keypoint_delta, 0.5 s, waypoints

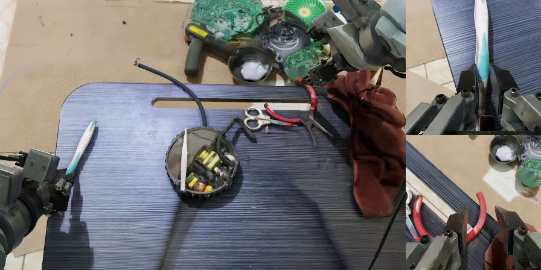R 196 884 587, -30 91 30, 73 1 69, 31. L -229 916 408, 22 70 67, 95 0 -31, 15. Camera 929, 0 88 47, 100 0 0

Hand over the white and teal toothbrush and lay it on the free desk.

R499526502497500499504499505 L500500500514500495485500504
